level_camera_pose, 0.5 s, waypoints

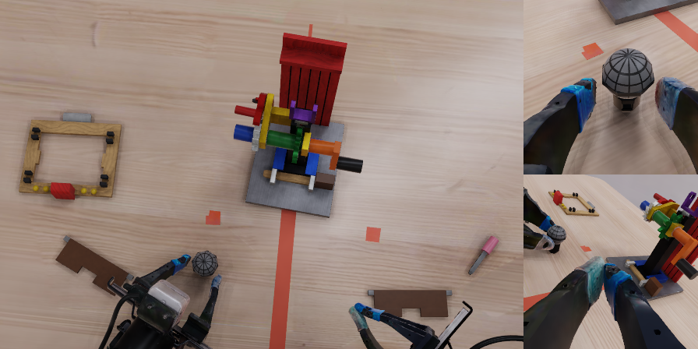R 107 774 110, -75 1 66, 62 -35 71, 0. L -78 879 179, 50 29 82, 84 5 -53, 41. Camera 909, 0 94 33, 100 0 0
R527693278425501566562465571000 L481720295550529582584505447041

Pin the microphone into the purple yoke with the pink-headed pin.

L481718295551526582585505447041
